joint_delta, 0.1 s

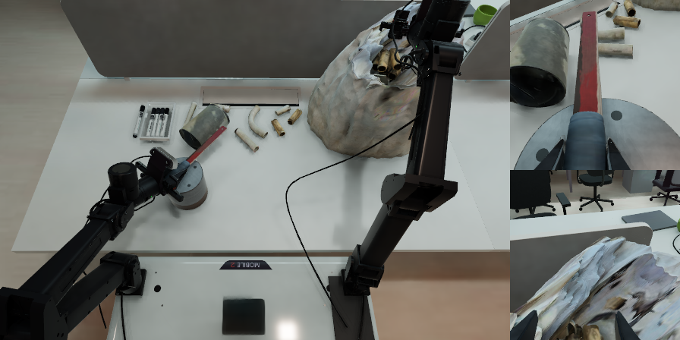R joints -11 105 130 -40 0 0, 522 -408 436, 94 -20 -29, -20 -98 1, 49. L joints -10 49 20 3 24 16, 281 184 133, 73 -55 -42, -62 -79 -4, 26. Camera -158 -18 879, 51 -1 -86, 0 -100 1

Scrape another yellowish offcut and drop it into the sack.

R564439436505564518501 L500504497479518498474
